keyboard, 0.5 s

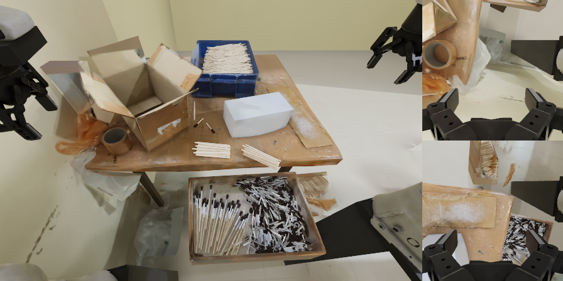R 497 253 452, 0 100 -4, 22 -4 -98, 85. L -353 249 254, 0 100 -4, 24 -4 -97, 85. Camera 561, 0 78 63, 100 0 0

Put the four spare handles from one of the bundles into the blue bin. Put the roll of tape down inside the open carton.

R> a45 f23 s7 e6 l1 x39 L> a3 f46 w18 i1 e7 x39
